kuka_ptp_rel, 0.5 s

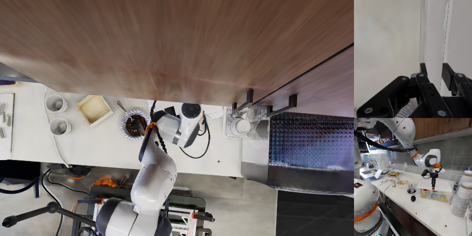R joints 16 9 -32 -132 2 139 50, 503 -147 165, -3 -4 -100, 93 37 -4, 25. Camera 350 -92 1560, 11 1 -99, 13 -99 1

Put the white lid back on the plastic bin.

PTP_REL {A1 -0.01, A2 1.23, A3 -0.16, A4 -0.03, A5 1.13, A6 1.09, A7 -0.98}
GRIP(0.0)
